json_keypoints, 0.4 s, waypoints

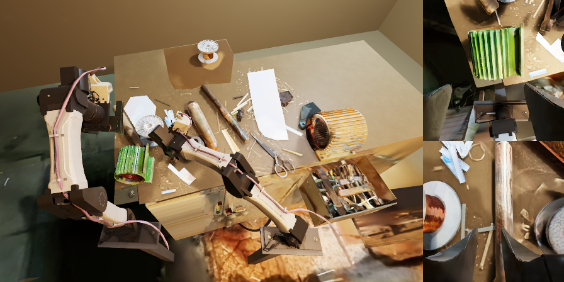R 403 176 217, 83 1 -56, -18 -94 -29, 28. L 275 358 455, 45 0 -89, 1 -100 1, 87. Camera -149 -11 1064, 54 2 -84, 4 -100 0
{"right": {"points": [303.5, 174.5, 284.9, 406.9, 198.6, 224.1, 398.2, 153.9, 210.4]}, "left": {"points": [220.2, 358.7, 562.0, 275.1, 304.9, 455.4, 274.0, 411.9, 454.6]}}

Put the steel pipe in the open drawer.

{"right": {"points": [298.5, 171.5, 245.8, 400.5, 190.9, 181.3, 391.8, 146.4, 171.0]}, "left": {"points": [220.1, 358.7, 562.2, 275.2, 304.9, 455.7, 274.1, 411.9, 454.9]}}
